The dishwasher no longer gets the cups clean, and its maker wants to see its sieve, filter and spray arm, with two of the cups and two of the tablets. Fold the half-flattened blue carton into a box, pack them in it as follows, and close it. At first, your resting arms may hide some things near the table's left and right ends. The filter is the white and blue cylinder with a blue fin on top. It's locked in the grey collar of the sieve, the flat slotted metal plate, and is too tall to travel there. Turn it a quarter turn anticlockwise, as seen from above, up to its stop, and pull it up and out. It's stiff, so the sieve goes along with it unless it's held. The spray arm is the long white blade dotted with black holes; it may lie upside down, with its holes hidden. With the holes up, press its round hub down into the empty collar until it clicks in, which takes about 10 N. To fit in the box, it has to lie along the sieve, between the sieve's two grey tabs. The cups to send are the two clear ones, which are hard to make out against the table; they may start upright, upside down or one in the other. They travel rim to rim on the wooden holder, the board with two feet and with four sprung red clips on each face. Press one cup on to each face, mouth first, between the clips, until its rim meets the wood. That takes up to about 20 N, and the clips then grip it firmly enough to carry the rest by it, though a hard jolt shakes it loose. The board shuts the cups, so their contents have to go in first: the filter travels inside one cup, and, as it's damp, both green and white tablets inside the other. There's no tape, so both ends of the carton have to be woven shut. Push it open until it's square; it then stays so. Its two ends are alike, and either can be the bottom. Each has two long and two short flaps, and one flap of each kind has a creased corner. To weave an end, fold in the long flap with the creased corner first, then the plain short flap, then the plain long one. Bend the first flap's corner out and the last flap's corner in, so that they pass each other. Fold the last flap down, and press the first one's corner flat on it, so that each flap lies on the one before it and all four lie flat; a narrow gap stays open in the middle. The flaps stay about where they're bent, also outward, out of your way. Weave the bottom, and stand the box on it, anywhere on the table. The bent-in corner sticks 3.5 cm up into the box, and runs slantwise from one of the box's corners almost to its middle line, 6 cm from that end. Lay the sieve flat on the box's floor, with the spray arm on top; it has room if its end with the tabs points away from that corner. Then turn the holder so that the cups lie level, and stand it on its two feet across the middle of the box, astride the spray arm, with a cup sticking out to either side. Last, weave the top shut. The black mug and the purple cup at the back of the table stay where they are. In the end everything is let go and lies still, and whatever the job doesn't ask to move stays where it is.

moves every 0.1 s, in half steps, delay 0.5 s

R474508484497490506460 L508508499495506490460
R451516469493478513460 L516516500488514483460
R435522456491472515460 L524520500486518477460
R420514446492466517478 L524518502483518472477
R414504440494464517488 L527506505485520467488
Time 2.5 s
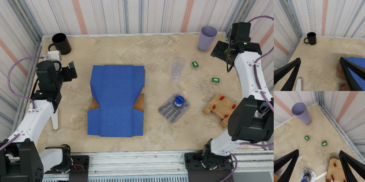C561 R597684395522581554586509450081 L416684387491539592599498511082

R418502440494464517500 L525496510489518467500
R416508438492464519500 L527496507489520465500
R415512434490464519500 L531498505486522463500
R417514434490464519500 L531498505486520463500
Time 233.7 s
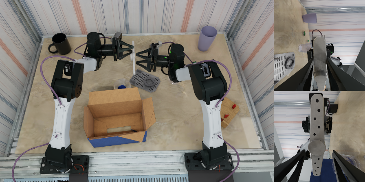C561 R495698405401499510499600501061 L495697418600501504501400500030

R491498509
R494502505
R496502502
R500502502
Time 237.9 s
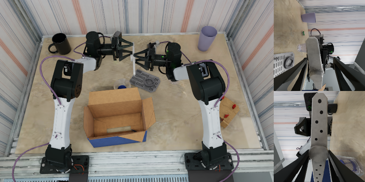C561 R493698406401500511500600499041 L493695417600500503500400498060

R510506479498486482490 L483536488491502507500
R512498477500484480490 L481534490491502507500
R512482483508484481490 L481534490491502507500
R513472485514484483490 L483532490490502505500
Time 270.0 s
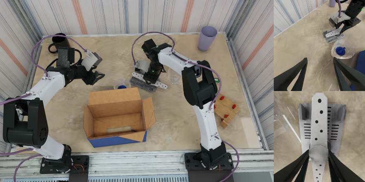C561 R514732394485599506542501591042 L456700388559564549564500423060

R506492501
R506492501
R506492501
R506492501
R506492501
R506492501
R506492501
R506492501
R506492501
R506492501
R506492501
R506492501
R506492501
R502498502
R496504502
R507520489497500494490
R516536474491500489490
R523550464484500485490
R528566453478500482490
R535580442474500478490
R542594434469500475490
R540594436470500477490
R538594438470500477490
R538592438472500477490
R538592438470498477490
R529578451476500482490
R522562462483500486490
R513546473487500489490
R506532483493500495490
R501516492498500498490
R494502501502500500490
R500492496500500498490
R503482492498500496490
R503472492
R501462494
R500452498502500498490
R500442500504500500490
R498442500
R498444500506500499490
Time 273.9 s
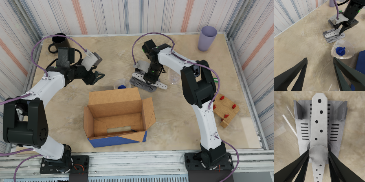C561 R514734395486599505543502591042 L456700388559564549564500423060

R498448500506500499490
R498450500506500501490
R498450500506500501490
R498450500506500501490
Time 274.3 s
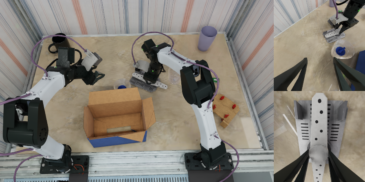C561 R514733395487599504543502590042 L456700388559564549564500423060

R498452502506500501490
R498456504508500503490
R498462504508500503490
R496466504506500503490
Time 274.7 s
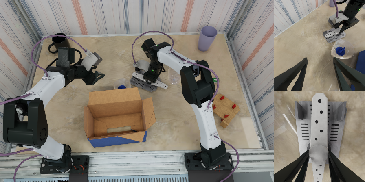C561 R514733395487599503543502590042 L456700388559564549564500423060

R496474502506500503490
R498488502
hold
R498506500
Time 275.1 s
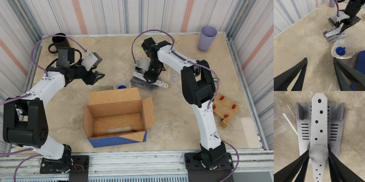C561 R515730395488599504543502590042 L456700388559564549564500423060

R498508500
R498508500
R500508500
R500508498
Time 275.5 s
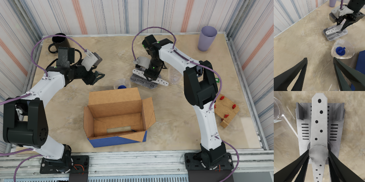C561 R515726395487599507543500590042 L456700388559564549564500423060

R500508498
R500508498
R498504500
R498502502
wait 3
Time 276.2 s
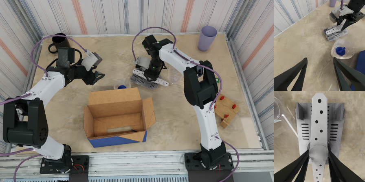C561 R515727395487599506543500590042 L456700388559564549564500423060

hold
hold
R471468511505496514490
R444434522515492529490
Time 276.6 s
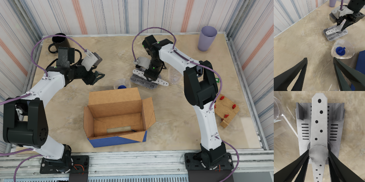C561 R515727395487599506543500590042 L456700388559564549564500423060

R417396532524488540490
R396362544531486551490
R413374539528488543490
R413366539531486545490
R415366537531486545490
R404354544533484549490
R419378536528486541490
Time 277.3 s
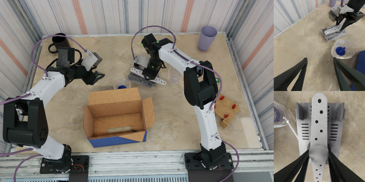C561 R508721397478597511541499591042 L456700388559564549564500423060

R415370537531486545490
R413374535531486545490
R403354540535484551490
R417376536530486543490
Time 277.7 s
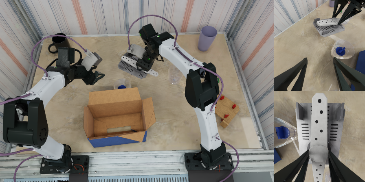C561 R498706402461590521537495593042 L456700388559564549564500423060

R413384537529484545490
R413398537526484544490
R429396535526488540490
R449390529526490536490
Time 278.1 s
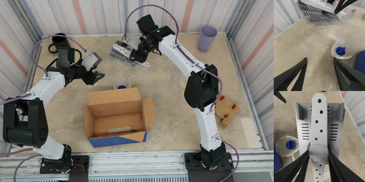C561 R489690407447579529534489593042 L456700388559564549564500423060

R477390506521494528490
R495388492518494522490
R492414463510492515490
R484412437507488513490
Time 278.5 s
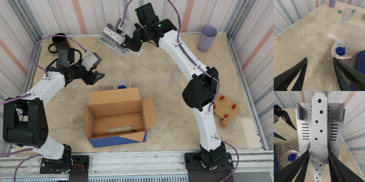C561 R480672411433564537533482593042 L456700388559564549564500423060

R478410424507484513490
R471414406505482512490
R470424402503480510490
R472438402499480508490
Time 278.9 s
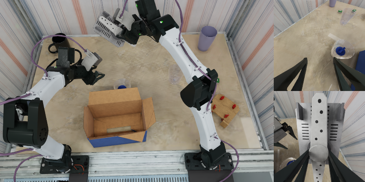C561 R478662410429558539534479592042 L456700388559564549564500423060

R479454432501486508490
R485466431498486502490
R489474425498486498490
R487474411497486494490
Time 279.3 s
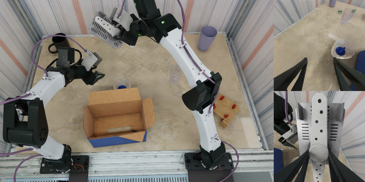C561 R475654399426557536529479593042 L456700388559564549564500423060

R491468429502488498490
R499474430503490494490
R507490433505492487490
R510506423504492480490
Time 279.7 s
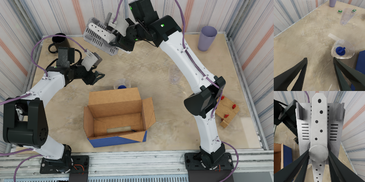C561 R472653388425560529522482596042 L456700388559564549564500423060

R508500443505492485490
R508504441506490483490
R512512443506492479490
R518522434506492475490
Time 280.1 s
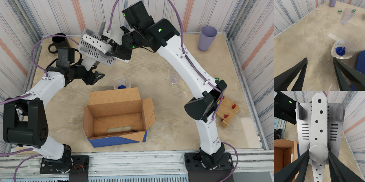C561 R471652375427565522516485598041 L456700388559564549564500423060

R516524422505488473490
R516526418503488472490
R516526422503488472490
R515516452504492481490
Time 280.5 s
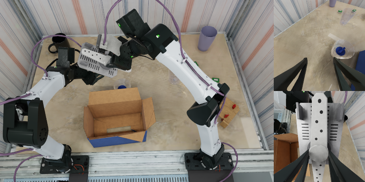C561 R472656365435574518510485598041 L456700388559564549564500423060

R517520452502494480490
R519520446502494478490
R520526434501492474490
R515518444500492480490
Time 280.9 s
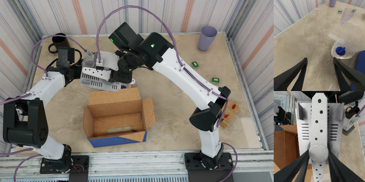C561 R473662351447583513501485599042 L456700388559564549564500423060

R513520446498494482490
R510520455498496484490
R509518465499498486490
R503524470497498488490
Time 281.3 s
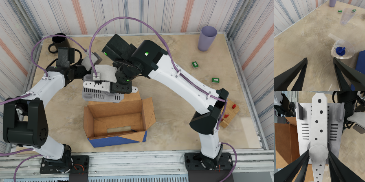C561 R475667341457590510494486599042 L456700388559564549564500423060

R500528478495498488490
R501528490497500490490
R500528496497500490490
R498534498497502488490
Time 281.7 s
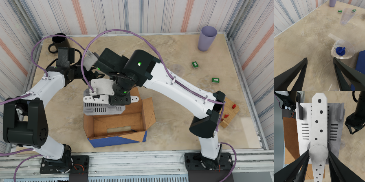C561 R475671333465593507488488599042 L456700388559564549564500423060

R496534500497502490490
R496538500497500488490
R494542501495500486490
R492538503497500488490
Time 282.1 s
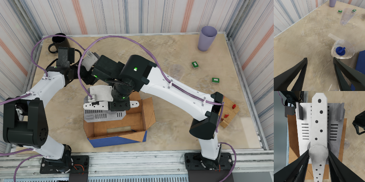C561 R476674330468595505486491599042 L456700388559564549564500423060

R492544503495500486490
R492542503495500488490
R494538501497500488490
R494534501497500490490
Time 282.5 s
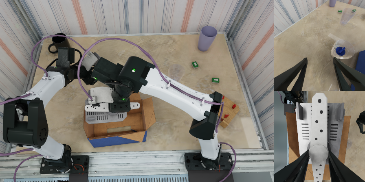C561 R476675329470595504487492599042 L456700388559564549564500423060

R492530503497500490490
R492530503497500490490
R492528503497500492490
R494522503497500494490
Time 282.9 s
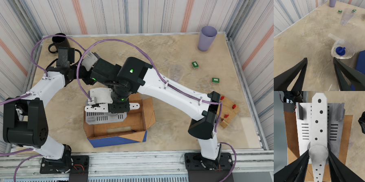C561 R476677329472596503487493599042 L456700388559564549564500423060

R498508500
hold
hold
hold
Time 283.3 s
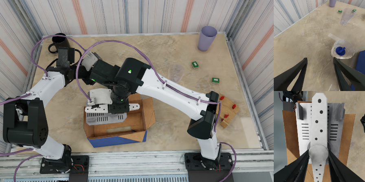C561 R475680330474597502486494599042 L456700388559564549564500423060

R502516500497500494490
R504532500497500490490
R502556500495500486490
R500576502492500483490
R492576505495500488490
R485568508
R487552507
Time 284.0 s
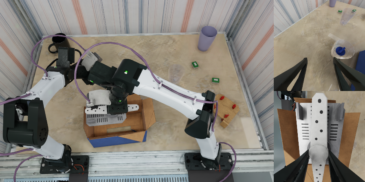C561 R475682330476597502486495599042 L456700388559564549564500423060

R487540507
R487534507503500506490
R488530505503500508490
R490528505503500508490
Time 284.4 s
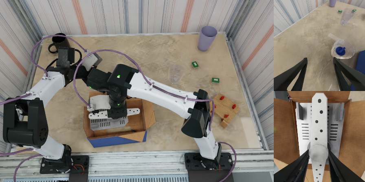C561 R476695329486599497486501599042 L456700388559564549564500423060

R492528505503500508490
R492524505503500510490
R490522505505500510490
R492522505505500510490
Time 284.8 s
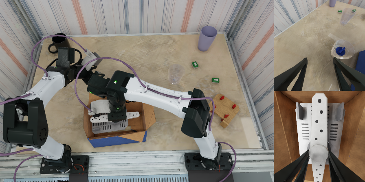C561 R475701330487599497486501599042 L456700388559564549564500423060

R490520505505500510490
R490520505503500510490
R490522503503500510490
R492524503503500510490
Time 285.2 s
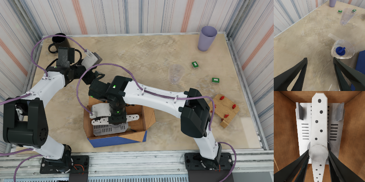C561 R476710329488599497486502599042 L456700388559564549564500423060

R494530503503500510490
R492530503503500510490
R490528503503500510490
R488526503503500510490
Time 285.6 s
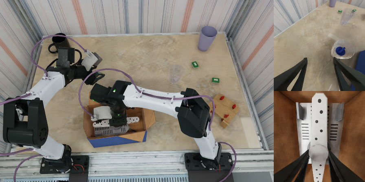C561 R475716330488599497486501599042 L456700388559564549564500423060

R490530503503500508490
R492532503503500506490
R494532503
R494530503
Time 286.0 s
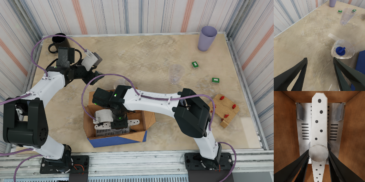C561 R476722329487599497486501599042 L456700388559564549564500423060

R498528500
R502528500500498500490
R504526498498498498490
R504526498
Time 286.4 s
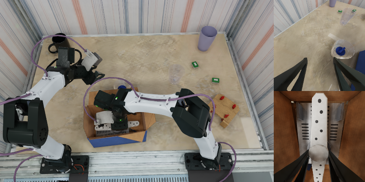C561 R475727330485599498486500599042 L456700388559564549564500423060

R506528497
R506522497
R504516498
R504512498
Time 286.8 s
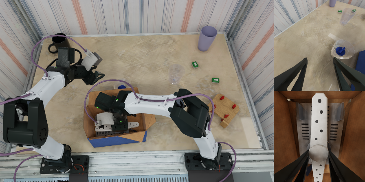C561 R475729330485599498486500599042 L456700388559564549564500423060

R504512498
R504512498
R504512498
R504510498
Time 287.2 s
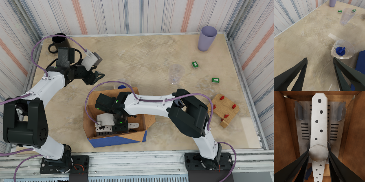C561 R476731329485599498486500599042 L456700388559564549564500423060

R504508498
R504504498
R504504498
R504504498
R504504498
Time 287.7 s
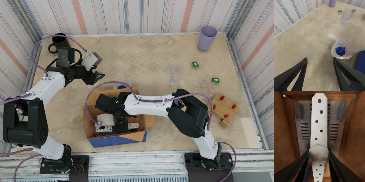C561 R476732329485599498486500599042 L456700388559564549564500423060

R504504498
R504502498
R504502498
R504502498
R504502498
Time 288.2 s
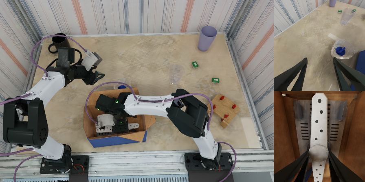C561 R476732329485599498486500599042 L456700388559564549564500423060

R502502496
R502502496498500498514 L476502482498500500500
R502502496498500498511 L452502463496500498500
R502502498498502498508 L439504448494502497500
L426500439496502498500
L428496441500504500500
L428498441502504502500
L449500449
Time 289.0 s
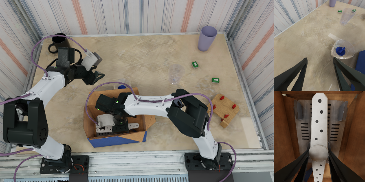C561 R476733329485599497485501599052 L454701388559564549564499423060

R506480499500500496500 L478502460500508500500
R512462497497500494500 L503502470500510498500
R514440497497500494500 L508502475498508496500
R508420497 L506502477498504496500
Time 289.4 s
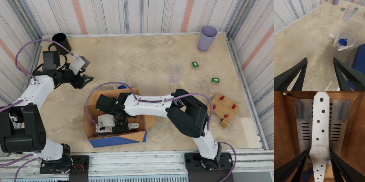C561 R476733329485599497485501599052 L439700383556564552568500426060

R506408497 L504500480
R506400497 L504500480
R504392500 L502498484
R504386500 L501500490
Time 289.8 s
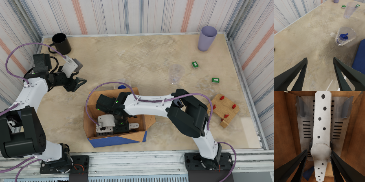C561 R477731328488599496485502599052 L436700380557564552567501425060

R506384499503500506500 L501502494
R510386497503500506500 L502502496
R512390495
R514392495
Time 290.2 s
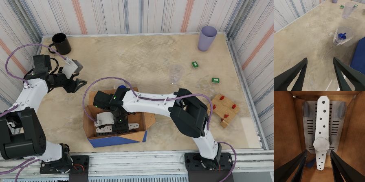C561 R477723328491599495485504599052 L437700378558564551566500425060

R514392495503500506500
R514392495503500506500
R516392494503500508500
R518392494503500508500
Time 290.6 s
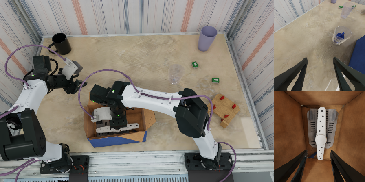C561 R476713329490599495485504599052 L437700377558564550566499424060

R514388495505500514500
R508382497508500521500
R510408497508500517500
R512416499508500519500
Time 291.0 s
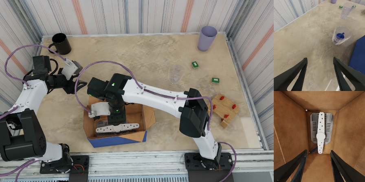C561 R475701329488599496485503599052 L437700377558564550566500424060

R512416503508500523500
R521416508509500525500
R532418515509502527500
R555430527507502525500
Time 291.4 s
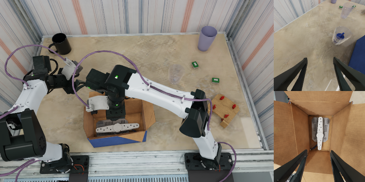C561 R474690329483598498485500599052 L437700377558564550566500424060

R572446535502502522500
R568456538502502522500
R566460536502500522500
R567462530504498520500
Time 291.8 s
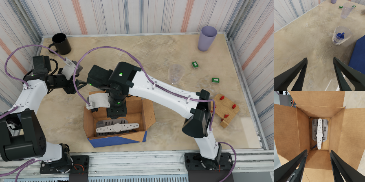C561 R476685330478598499486498599052 L437700377558564550566500424060

R571462529504498520500
R554462523506496518500
R556464521506496518500
R560470520506498518500
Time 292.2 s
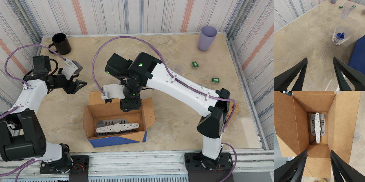C561 R489682336475597497491501600052 L437700377558564550566500424060

R577474525504500516500
R560470520508500515500
R558474514510502517500
R565484510510504515500
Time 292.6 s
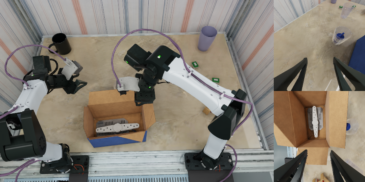C561 R499681341472596496493502600052 L437700377558564550566500424060

R576488513510508517500
R556480519514506517500
R552486513516508517500
R553494509516512515500
